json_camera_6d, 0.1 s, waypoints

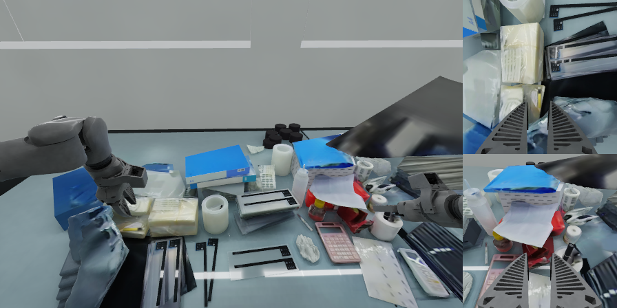R 545 193 666, 4 28 96, 100 -5 -3, 45. L -349 187 644, -7 70 71, 6 71 -70, 40. Base. Camera 699, 0 -87 -50
{"right": {"position": [0.545, 0.193, 0.666], "rotation": [-0.038, -0.960, 0.277, 0.999, -0.047, -0.026], "gripper": 0.045}, "left": {"position": [-0.349, 0.187, 0.644], "rotation": [0.996, 0.009, 0.094, 0.059, 0.711, -0.701], "gripper": 0.040}, "base": [0.000, 0.000, 0.000]}

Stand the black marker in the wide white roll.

{"right": {"position": [0.570, 0.193, 0.666], "rotation": [-0.051, -0.959, 0.278, 0.998, -0.056, -0.008], "gripper": 0.047}, "left": {"position": [-0.349, 0.187, 0.644], "rotation": [0.995, 0.006, 0.096, 0.063, 0.712, -0.700], "gripper": 0.040}, "base": [-0.001, 0.000, 0.000]}
